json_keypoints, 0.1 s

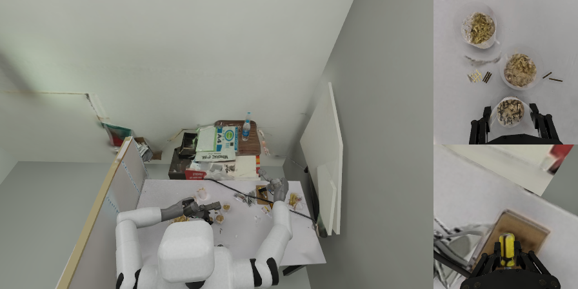R 567 -432 24, 38 19 -91, 42 -91 -1, 19. L 376 -47 57, 12 -41 -90, -97 -26 -1, 57. Camera -101 -68 1325, 66 -4 -75, -7 -100 -1
{"right": {"points": [521.9, -454.6, 133.2, 559.3, -414.5, 24.7, 575.6, -449.7, 24.2]}, "left": {"points": [361.8, 1.9, 165.3, 338.7, -57.2, 56.5, 412.9, -37.4, 57.1]}}

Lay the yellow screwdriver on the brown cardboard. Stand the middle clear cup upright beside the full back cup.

{"right": {"points": [522.6, -455.0, 132.4, 556.3, -407.9, 23.7, 579.7, -458.4, 23.3]}, "left": {"points": [358.6, 1.6, 160.4, 326.6, -59.2, 51.7, 415.9, -36.1, 51.7]}}
